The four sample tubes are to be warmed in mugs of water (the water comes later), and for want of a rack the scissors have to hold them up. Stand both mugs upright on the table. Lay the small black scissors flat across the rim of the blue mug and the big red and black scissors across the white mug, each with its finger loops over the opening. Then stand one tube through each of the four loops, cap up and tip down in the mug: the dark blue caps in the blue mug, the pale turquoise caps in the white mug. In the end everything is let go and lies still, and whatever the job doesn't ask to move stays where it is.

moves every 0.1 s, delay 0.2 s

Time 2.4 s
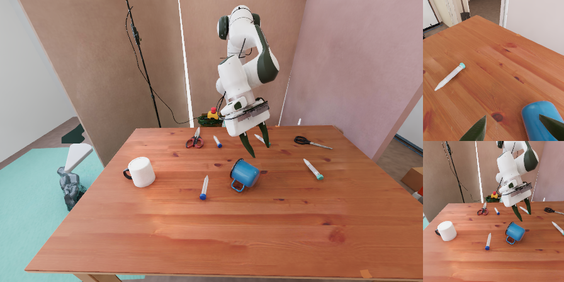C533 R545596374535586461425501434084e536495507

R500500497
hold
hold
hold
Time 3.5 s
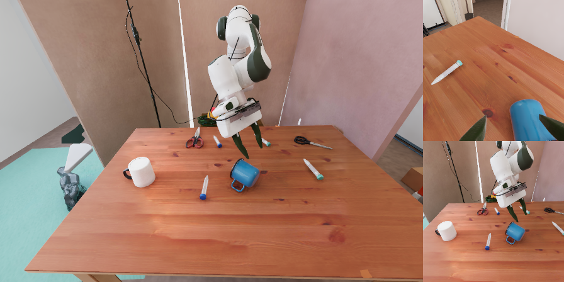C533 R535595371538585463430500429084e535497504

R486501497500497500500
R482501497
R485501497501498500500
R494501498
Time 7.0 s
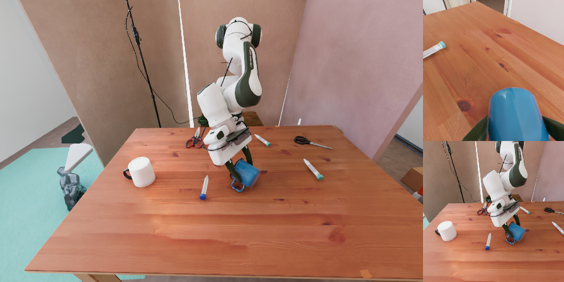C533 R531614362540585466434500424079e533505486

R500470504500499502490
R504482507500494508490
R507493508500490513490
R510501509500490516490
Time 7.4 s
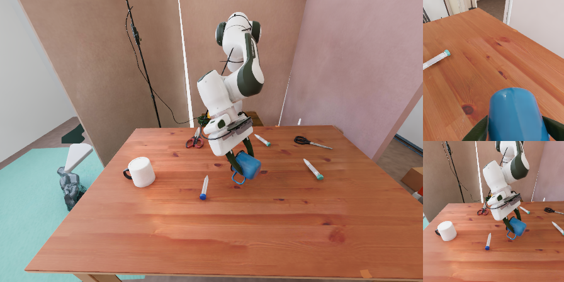C533 R531604362538586466437498423079e534503491

R508501509500490516490
R506499511500489516490
R506499510499489516490
R508500509499490516490
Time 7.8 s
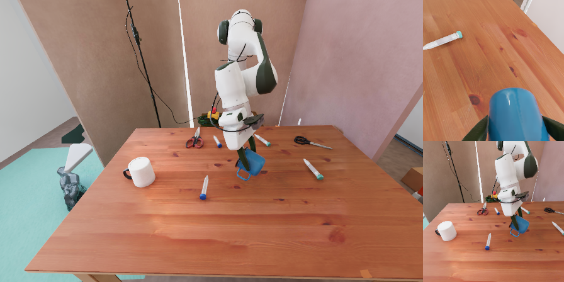C533 R535603366522593472455484412079e537500494

R508501510499490516490
R507501509499489516490
R506500509499489516490
R507501509499489516490
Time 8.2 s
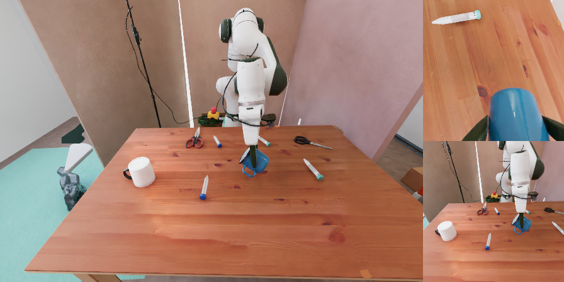C533 R539604369506596473473475407079e539499497

R507500509499489516490
R507501509499489515490
R507500508499489515490
R507500508498489516490
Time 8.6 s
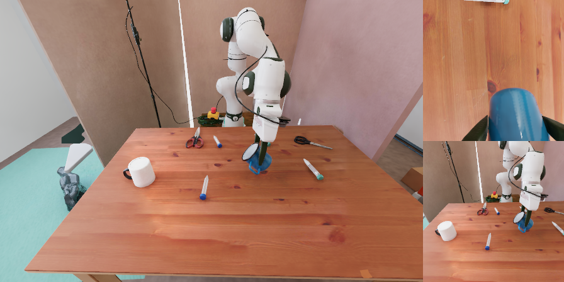C533 R542605373487595472499471404079e540498500

R508501509498489516490
R508501510499489516490
R508500509499490516490
R508500508499490516490
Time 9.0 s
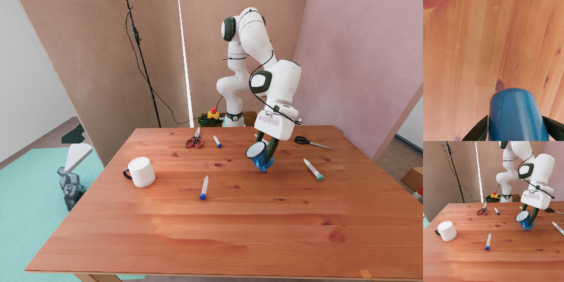C533 R546605375473590467520472406079e542497502

R508501509499489515490
R507501509499489515490
R507500508498488516490
R509501508498488516490
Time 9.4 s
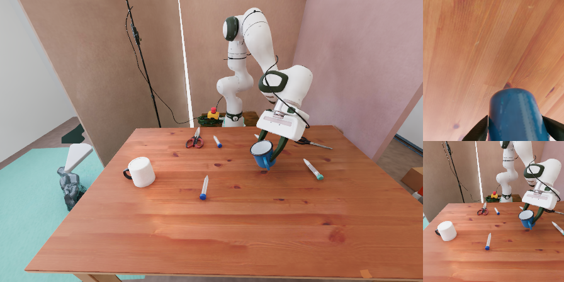C533 R549606379459582461542479412079e543497503

R509501509498489515490
R507501508499489515490
R508501508499489516490
R506505507499492512490
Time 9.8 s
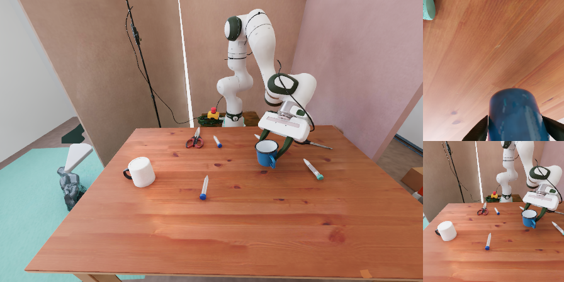C533 R553607382449571451561490421079e545497504

R505508504499494508490
R502508501499496505490
R501503501499498503490
R501503502
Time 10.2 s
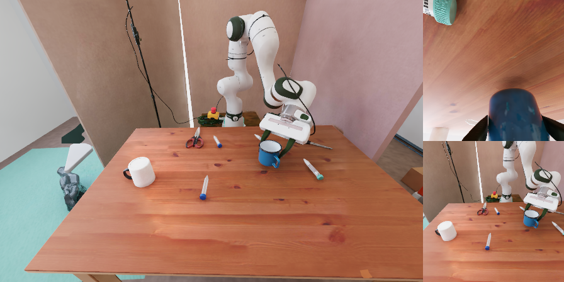C533 R555610384444562445570499429079e547497503

R500504500
R500507500
R500508500
R501505499
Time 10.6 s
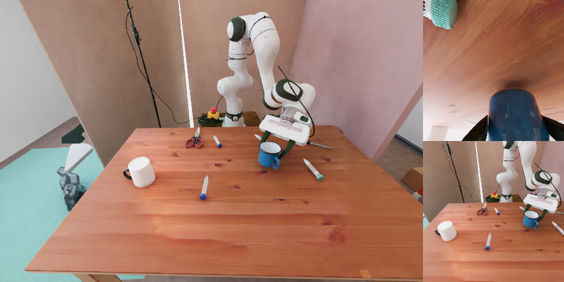C533 R555611384443560444571501429079e548498502

R500501499500499500514
R500500499500499500506
R500500500500500500505
hold
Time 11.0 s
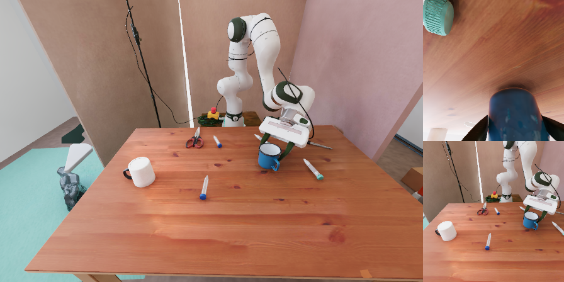C533 R556613384444560444571501430081e548498501

hold
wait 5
R505496506
R511492511
R517484518
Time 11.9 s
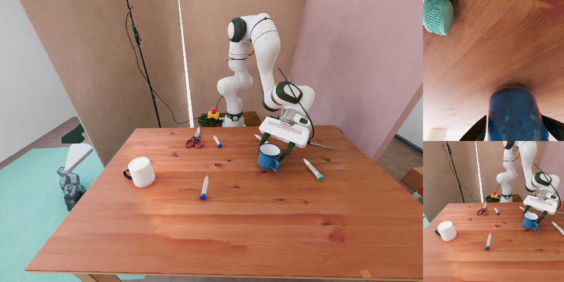C533 R556613384444560444571500430084e548498502

R518481521
R514476518
R510472514
R503469508504498503500
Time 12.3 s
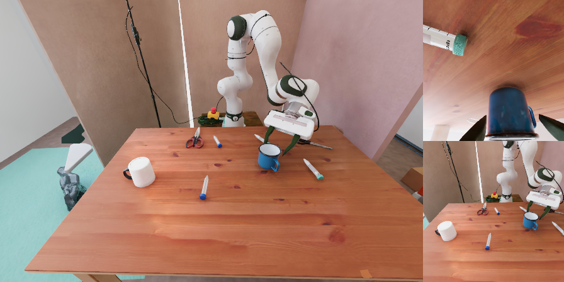C533 R563607391444560443571500430084e547496507

R499469506507496506500
R492470502510495509500
R489470500512493511500
R487472499513493512500
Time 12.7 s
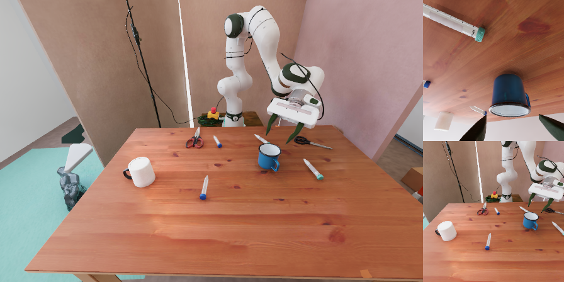C533 R564594394442561445574510433084e544493515

R486474499513493511500
R484478499514494511500
R482481499514493512500
R481484498513493512500
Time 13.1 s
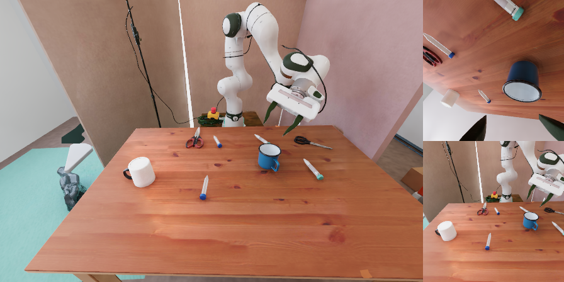C533 R559583394437560451576535446084e542493518

R481487498513493511500
R478490498513493511500
R477493498513493511500
R475497497513493512500
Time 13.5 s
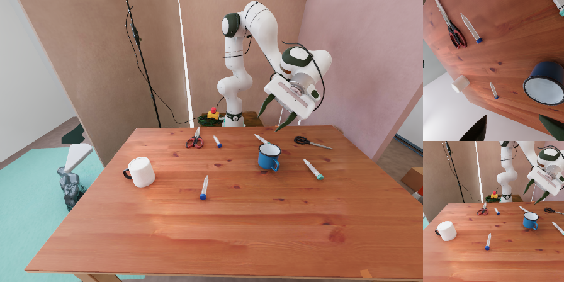C533 R551577393432558456573558464084e541493519

R474500497512493512500
R473505496512493512500
R472508497513492512500
R471510496513492512500
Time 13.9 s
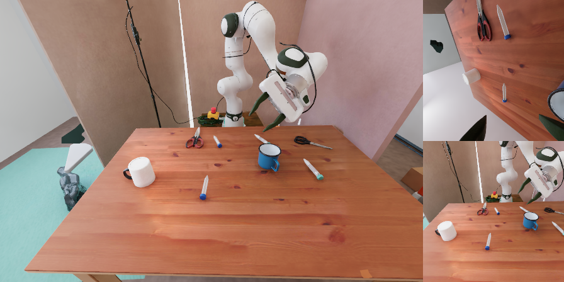C533 R540576393426554460564575485084e541493518

R471511496513492511500
R470512495513493511500
R470511495512493511500
R470512495512492512500
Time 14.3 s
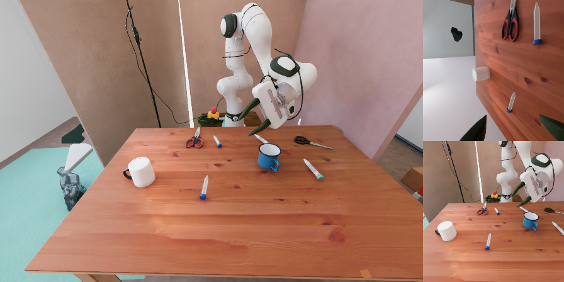C533 R528581392422549462550586509084e541493516

R471512496513492512500
R471512496513492512500
R471511495513492511500
R470512496512492511500
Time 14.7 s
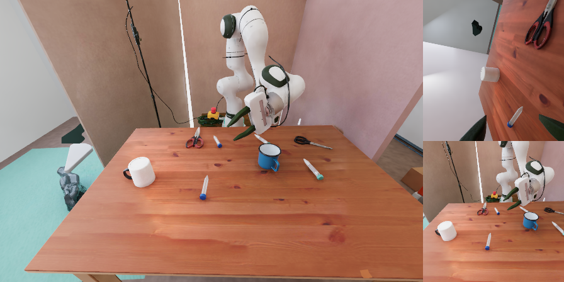C533 R516586391418542462532590531084e540494513

R470511496512493511500
R471512495513493512500
R471512495513492512500
R470511495513492511500
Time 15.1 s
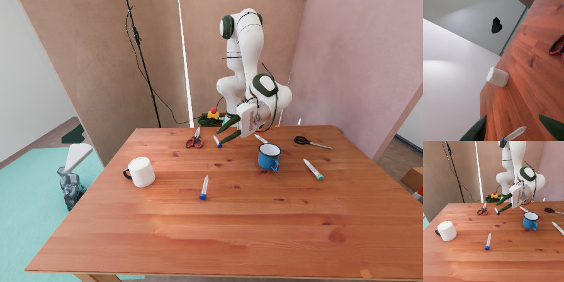C533 R503590390415535461512585551084e540495509

R469510497513492511500
R469509495512492511500
R470511495512492512500
R469510496513492512500
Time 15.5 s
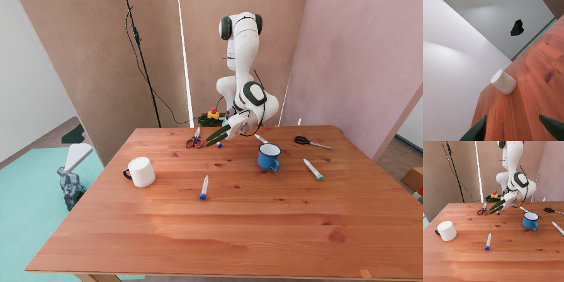C533 R490595389414529457491573567084e538496505

R470509496513492511500
R470508496513492511500
R469508495513493512500
R470509495513493512500
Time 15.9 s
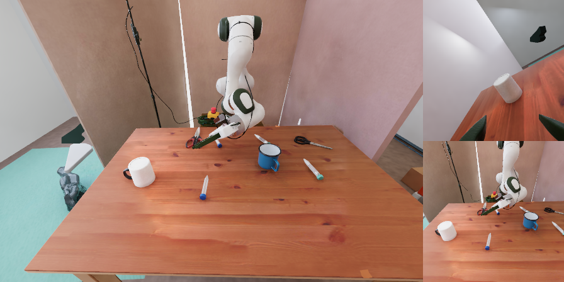C533 R478599388415523453471555578084e537498500

R470508494513492511500
R468507495513492511500
R469505496512493510500
R482504496507495506500
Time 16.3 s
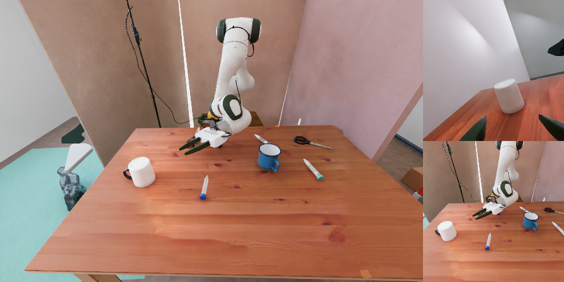C533 R465602386417517448454532583084e534500495

R487503496506496505500
R487503497507496506500
R483505498506496505500
R486504498505496504500
